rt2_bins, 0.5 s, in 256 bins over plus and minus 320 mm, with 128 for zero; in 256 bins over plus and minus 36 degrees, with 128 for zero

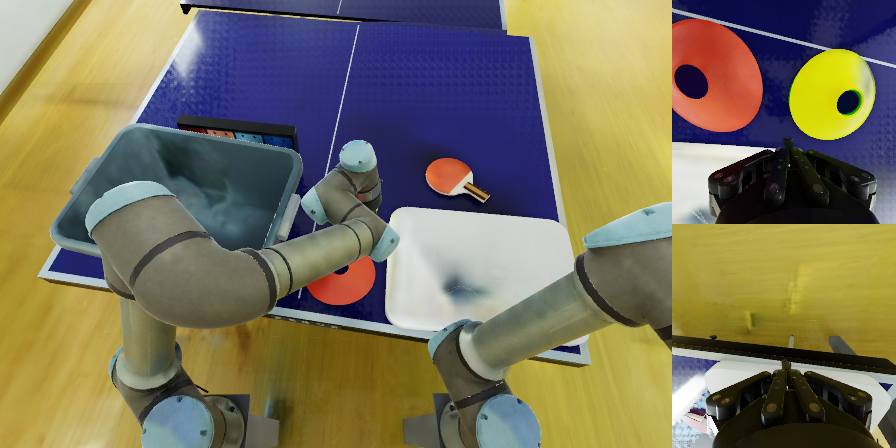R 363 -687 40, 19 33 -93, -98 12 -15, 0. L 532 -95 72, 7 -19 -98, 100 0 7, 0. Camera -3 5 979, 50 1 -87, 0 -100 -1

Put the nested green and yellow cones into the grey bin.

0 128 128 128 128 128 128 255 134 131 131 133 131 132 255
